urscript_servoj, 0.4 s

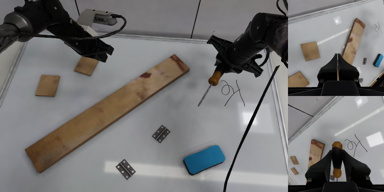R joints 7 117 -88 8 47 32, 463 -229 110, 27 15 -95, -47 -84 -26, 28. L joints -11 122 -95 -27 53 24, 462 128 121, 17 -41 -89, -41 -85 32, 0. Camera 10 -23 704, 49 3 -87, 6 -100 0
servoj([0.1260, 2.0336, -1.5338, 0.1411, 0.8289, 0.5601]) # right
rq_move(183) # right
servoj([-0.1983, 2.1310, -1.6577, -0.4669, 0.9298, 0.4123]) # left
rq_move(255) # left

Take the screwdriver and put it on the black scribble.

servoj([0.0759, 2.1433, -1.6935, 0.0118, 0.9976, 0.5415]) # right
rq_move(255) # right
servoj([-0.1537, 2.2236, -1.7506, -0.3168, 0.9356, 0.3625]) # left
